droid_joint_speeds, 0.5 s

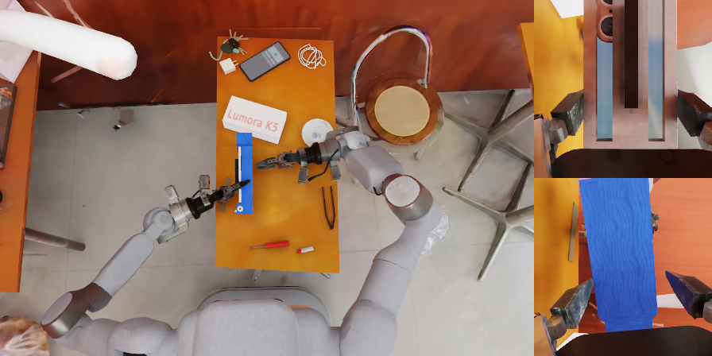R joints 19 60 -104 55 -55 34 81, 489 -4 116, -18 98 -4, -18 0 98, 88. L joints 47 -41 18 -93 -112 24 31, 443 23 102, 41 -91 6, -17 -1 99, 81. Camera 118 -30 1391, 25 0 -97, -1 -100 0

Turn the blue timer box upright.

[0.00, 0.00, 0.00, 0.00, 0.00, 0.00, 0.00, 0.00, 0.00, 0.00, 0.00, 0.00, 0.00, 0.00, 0.00, 0.54]
